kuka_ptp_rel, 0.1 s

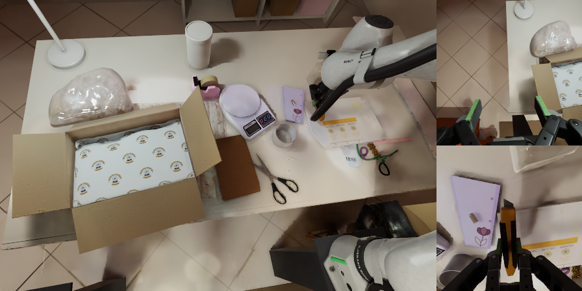R joints -2 20 -2 -128 0 146 5, 534 -522 70, -4 -1 -100, -11 -99 1, 27. L joints 5 -62 6 -159 2 127 10, 352 541 412, 49 1 -87, 1 -100 0, 91. Camera 109 -14 809, 37 -13 -92, -16 -98 8

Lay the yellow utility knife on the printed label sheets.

R: PTP_REL {A1 -0.84, A2 -0.42, A3 -0.25, A4 -1.48, A5 0.08, A6 1.12, A7 -1.17}
R: GRIP(0.0)
L: GRIP(90.7)
